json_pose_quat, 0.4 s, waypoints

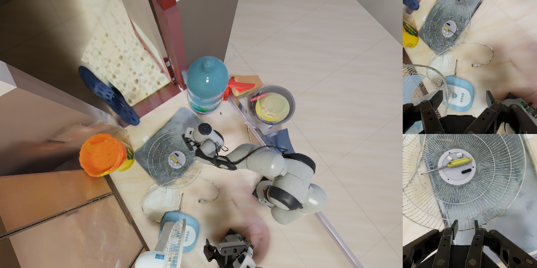R 638 -201 119, 12 18 -98, 91 -42 4, 37. L 241 143 387, 32 1 -95, -81 -51 -28, 87. Camera 528 -131 1191, 10 -14 -99, -81 -59 0
{"right": {"position": [0.638, -0.201, 0.119], "rotation": [0.044, -0.835, -0.539, -0.100], "gripper": 0.037}, "left": {"position": [0.241, 0.143, 0.387], "rotation": [0.086, -0.858, 0.487, -0.140], "gripper": 0.087}}

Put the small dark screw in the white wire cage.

{"right": {"position": [0.576, -0.361, 0.129], "rotation": [0.071, -0.876, -0.439, -0.185], "gripper": 0.042}}
